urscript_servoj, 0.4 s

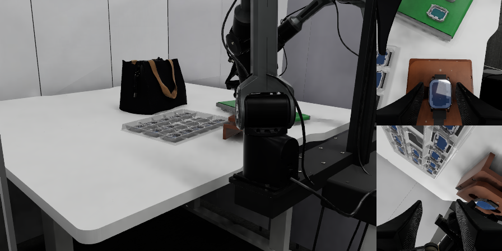R joints 18 111 -65 71 54 19, 336 -28 137, 3 82 -57, -77 -34 -53, 50. L joints -43 98 -51 -35 24 63, 235 4 91, 13 -49 -86, -97 -23 -1, 46. Camera -343 810 302, 70 -66 -27, -68 -73 0
servoj([0.3057, 1.9327, -1.1430, 1.2432, 0.9407, 0.3393]) # right
rq_move(128) # right
servoj([-0.7556, 1.7177, -0.8956, -0.6169, 0.4165, 1.0950]) # left
rq_move(137) # left

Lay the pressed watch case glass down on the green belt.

servoj([-0.7598, 1.7518, -0.8747, -0.6890, 0.3702, 1.1739]) # left
rq_move(136) # left
